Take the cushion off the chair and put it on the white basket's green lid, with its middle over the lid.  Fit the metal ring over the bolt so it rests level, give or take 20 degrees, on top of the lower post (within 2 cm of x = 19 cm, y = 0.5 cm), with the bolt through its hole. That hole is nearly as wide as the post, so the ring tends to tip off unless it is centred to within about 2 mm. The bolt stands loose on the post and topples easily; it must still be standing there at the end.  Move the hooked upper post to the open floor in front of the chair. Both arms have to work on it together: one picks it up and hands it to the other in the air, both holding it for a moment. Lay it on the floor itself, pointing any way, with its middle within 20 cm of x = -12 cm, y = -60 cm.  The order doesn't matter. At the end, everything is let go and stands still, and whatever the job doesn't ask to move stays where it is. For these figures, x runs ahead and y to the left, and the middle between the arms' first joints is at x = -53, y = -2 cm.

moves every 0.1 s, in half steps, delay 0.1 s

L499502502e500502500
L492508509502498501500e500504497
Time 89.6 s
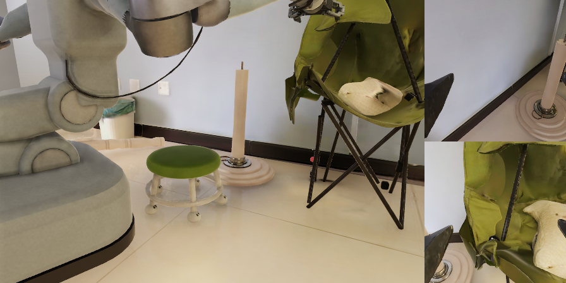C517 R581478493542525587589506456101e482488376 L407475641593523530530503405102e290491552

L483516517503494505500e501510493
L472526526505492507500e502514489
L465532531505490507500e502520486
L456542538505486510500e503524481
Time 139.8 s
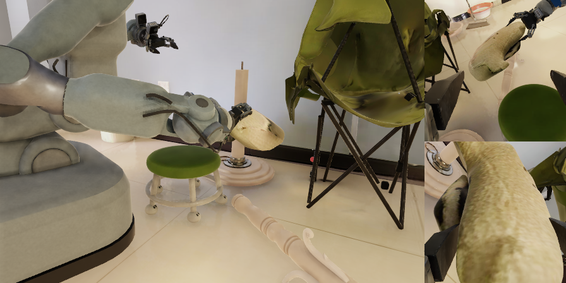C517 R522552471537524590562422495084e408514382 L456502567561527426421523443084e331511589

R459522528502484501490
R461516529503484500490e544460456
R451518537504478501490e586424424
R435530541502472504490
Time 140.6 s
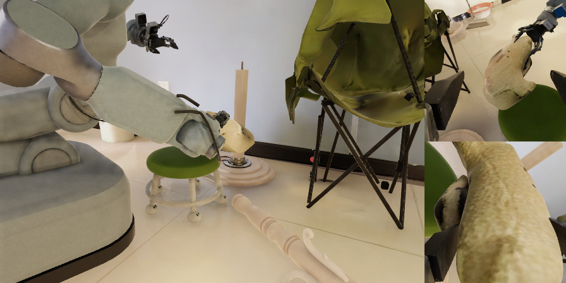C517 R504560485510521597562422510084e432498367 L456502567561527426421523443084e331511589

R459522525500484503490
R463524526502484501490e571488501
R461528529503480500490e590488507
R459532528502480501490
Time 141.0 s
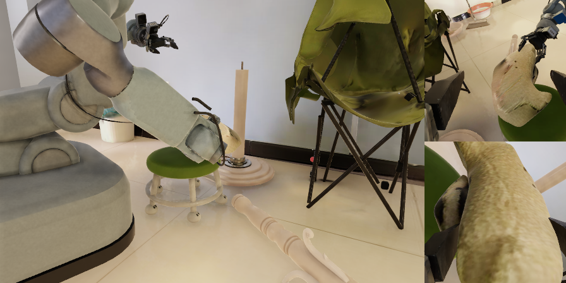C517 R495564492496519598561422517084e447494366 L456502567561527426421523443084e331511589

R474522517500488503490
R481516515502490501490e552496511
R484516515502490501490e558494513
R484520512500490500490
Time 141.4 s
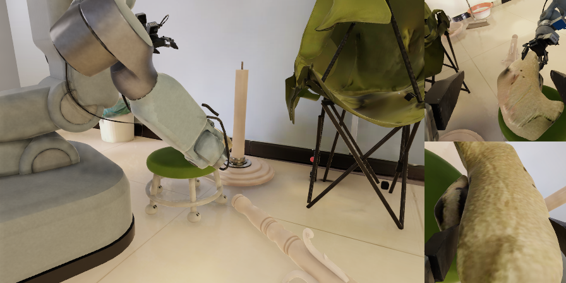C517 R489568496487518598559423522084e459495368 L456502567561527426421523443084e331511589

R486516509500492500490
R491510508e539494510
R492510506500494500490e546488511
R490512505500492500490
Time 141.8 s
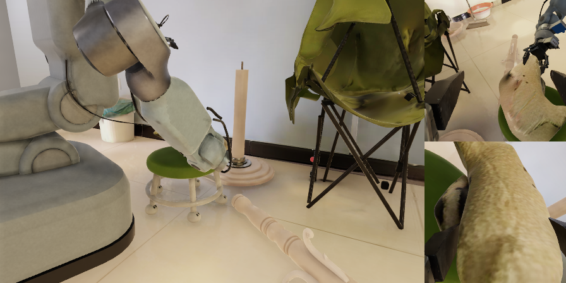C517 R487571498482517597558423525084e465495371 L456502567561527426421523443084e331511589

R492510506
R493510508502496501490e532496512
R495506503e533490511
R501504498
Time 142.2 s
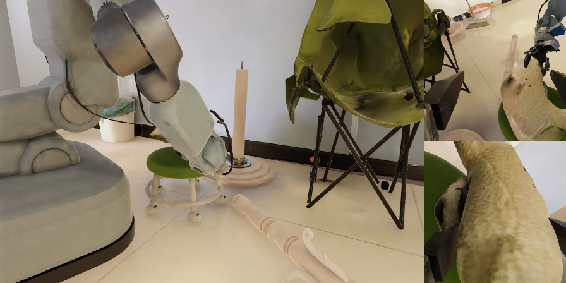C517 R485573499478517596558423526084e470495372 L456502567561527426421523443084e331511589

hold
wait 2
R502504501
R500508500
R500510500e523492507
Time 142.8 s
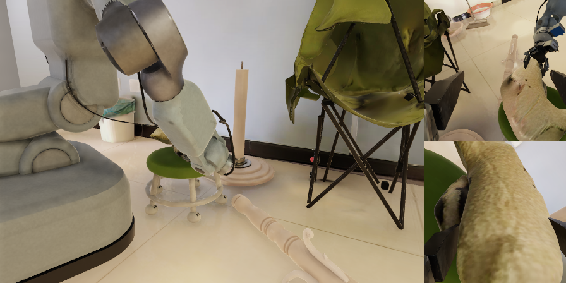C517 R485574499478517596557423527084e472495373 L456502567561527426421523443084e331511589

R498512499e530488511
R500512500
R498512499
R500510500
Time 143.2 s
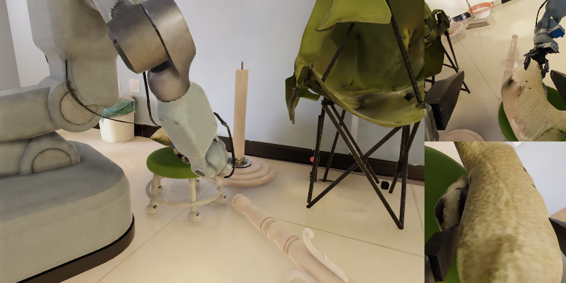C517 R485576499478517596558423527084e476494375 L456502567561527426421523443084e331511589

R500510500e520494510
R500510500e526492510
R500512497
R500512500
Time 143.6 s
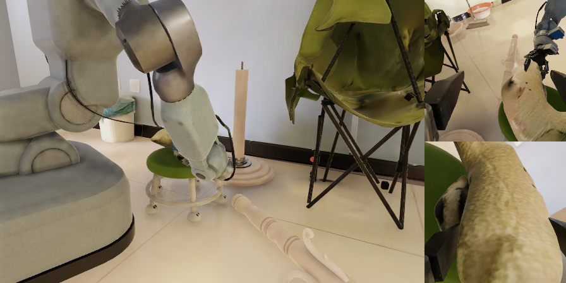C517 R485577499478517596558423527084e478494376 L456502567561527426421523443084e331511589

R500514500
R500512497e513496506
R500500500500500500490
hold
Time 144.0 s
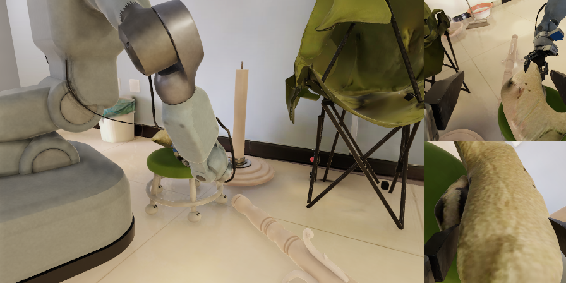C517 R485578500478516596558423526084e479495377 L456502567561527426421523443084e331511589

hold
hold
hold
R500502500500500500518
R500502500500500500518
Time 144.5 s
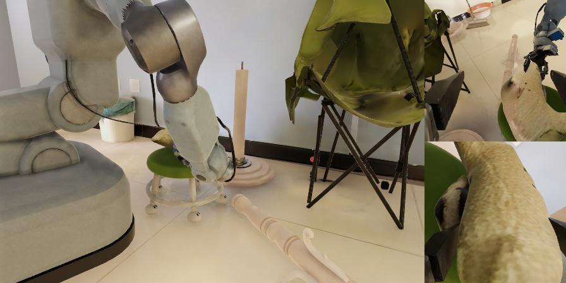C517 R485578500478516596558423526084e480494377 L456502567561527426421523443084e331511589

R500502500500500500515
R500502500500500500505
hold
hold
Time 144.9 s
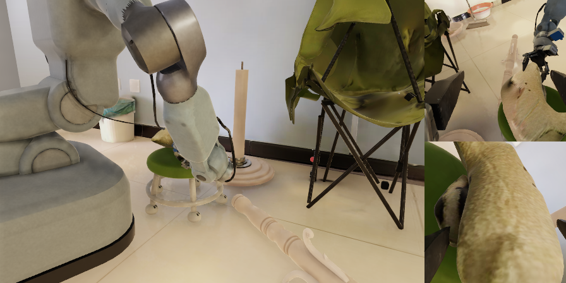C517 R486578500478516596558422526100e480494377 L456502567561527426421523443084e331511589

hold
R503496479
R506492460
R512494441
R513492440
R511496445e529456504
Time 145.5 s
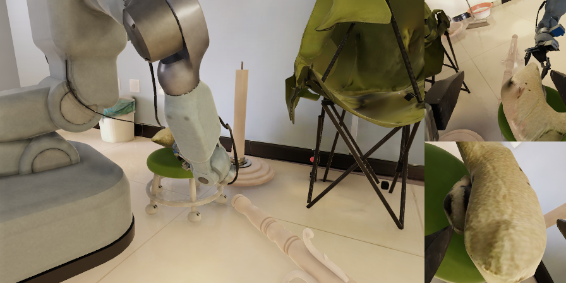C517 R487576492478515596558422525100e482489376 L456502567561527426421523443084e331511589

R506498468e527470508
R504500474
R506496476
R505498473
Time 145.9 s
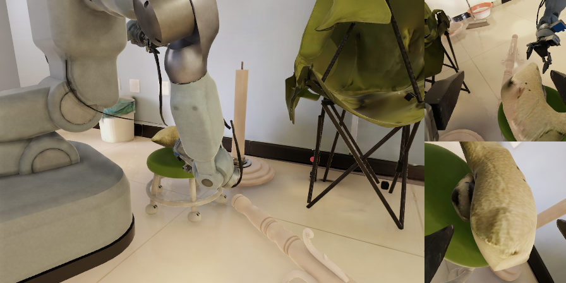C517 R488575485478515596558422525100e485483377 L456502567561527426421523443084e331511589

R501498477
R502500480
R503500481e515486508
R503498481e519484509
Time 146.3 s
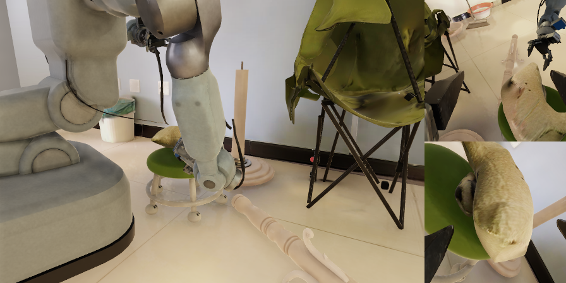C517 R489574481478515596558422525100e487481377 L456502567561527426421523443084e331511589

R503498484
R503500487
R502500491
R501500496
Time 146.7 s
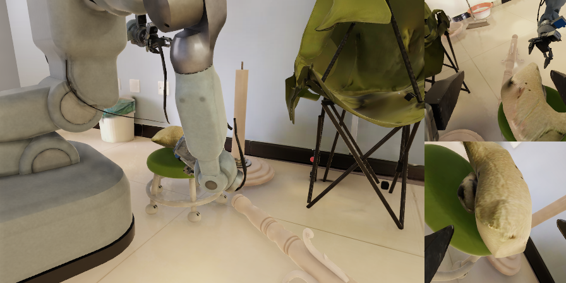C517 R490574479478515596558422525100e489479378 L456502567561527426421523443084e331511589

hold
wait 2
L509504508497498500500e503502500
L531512525493490502500e511510499
L563528550486478504500e521520497
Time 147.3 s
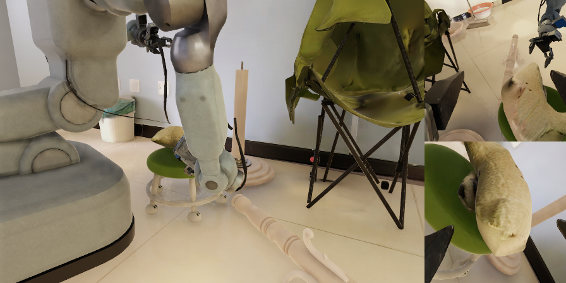C517 R490574478478516596558422526100e489479378 L458503568562526426422522442084e332511589

L590550574479468506500e531528495
L611580592475460510500e542534494
L623614605476454516500e553538494
L626648608477452523500e562540493
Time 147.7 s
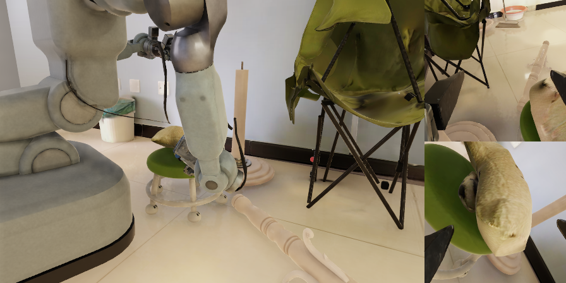C517 R490574478478516596558422526100e489479378 L477515583578520441438509422084e339517588

L622682604479450530500e570538493
L610710594482452535500e576536489
L591732578490454539500e580532488
L571740565497458543500e580528488
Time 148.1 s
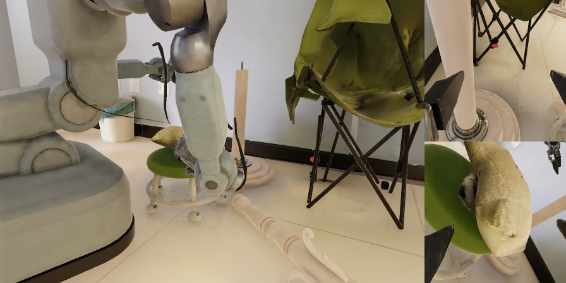C517 R490574478478516596558422526100e489479378 L500552603589532468470488405084e353525586

L544736547504464544500e580522488
L524716540510470543500e577516488
L505692534514476542500e572512488
L495656530516480536500e563508489
